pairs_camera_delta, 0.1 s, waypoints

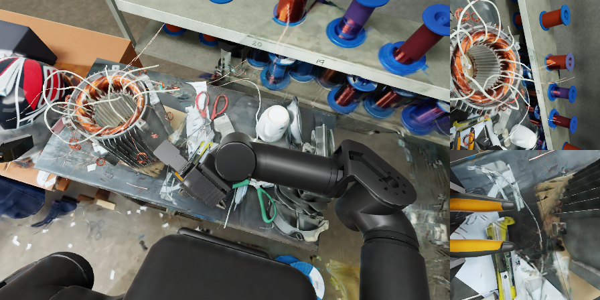R -92 88 687, -23 9 97, 64 -73 22, 68. L -378 -55 433, 52 -38 77, 78 58 -24, 107. Camera 751, 0 -33 -94

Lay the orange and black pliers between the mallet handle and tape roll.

R: position x=+0 y=-1 z=-1 rotation rx=+0.0 ry=-0.1 rz=+0.1 grip=-41
